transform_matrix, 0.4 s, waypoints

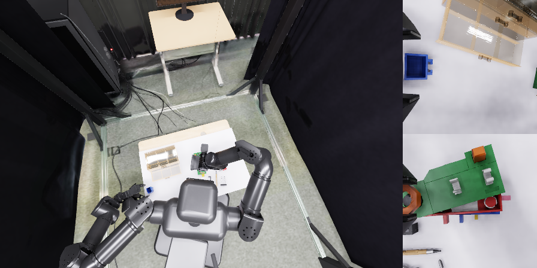R 284 -17 139, -1 0 -100, 0 -100 0, 35. L 97 366 89, 33 -51 -80, -84 -54 0, 70. Camera 66 -6 1294, 38 2 -92, 8 -100 2
right matrix: 1.000 0.001 -0.007 0.284 0.001 -1.000 -0.003 -0.017 -0.007 0.003 -1.000 0.139; gripper: 0.035
left matrix: 0.425 -0.844 0.327 0.097 -0.672 -0.536 -0.511 0.366 0.606 -0.003 -0.795 0.089; gripper: 0.070

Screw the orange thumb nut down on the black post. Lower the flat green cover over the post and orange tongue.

right matrix: 1.000 -0.001 -0.014 0.283 -0.001 -1.000 -0.007 -0.018 -0.014 0.007 -1.000 0.128; gripper: 0.000
left matrix: 0.423 -0.845 0.328 0.097 -0.673 -0.535 -0.510 0.366 0.606 -0.004 -0.795 0.089; gripper: 0.071
